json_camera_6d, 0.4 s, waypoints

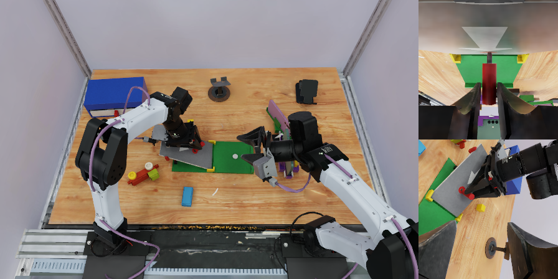R 94 26 837, -93 11 34, -26 -86 -44, 59. L -40 19 1014, 27 51 82, 5 -85 52, 16. Camera 958, -2 -52 -85
{"right": {"position": [0.094, 0.026, 0.837], "rotation": [-0.247, 0.497, -0.832, -0.261, -0.861, -0.437], "gripper": 0.059}, "left": {"position": [-0.040, 0.019, 1.014], "rotation": [-0.962, 0.098, 0.254, 0.050, -0.852, 0.520], "gripper": 0.016}}

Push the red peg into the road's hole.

{"right": {"position": [0.093, 0.026, 0.837], "rotation": [-0.244, 0.499, -0.832, -0.266, -0.859, -0.437], "gripper": 0.060}, "left": {"position": [-0.043, 0.023, 1.021], "rotation": [-0.964, 0.097, 0.248, 0.049, -0.851, 0.522], "gripper": 0.000}}
